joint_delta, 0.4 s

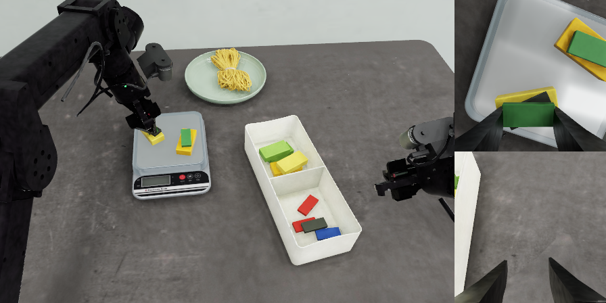R joints -2 57 30 -19 -10 -10, 291 -294 100, 67 12 -73, 18 -98 0, 36. L joints -16 137 132 -74 11 52, 476 132 75, 7 -22 -97, -93 -36 2, 42. Camera -73 29 609, 65 -6 -76, -10 -100 0

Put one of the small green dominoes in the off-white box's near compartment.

R500500500500500500501 L475483533454495472458
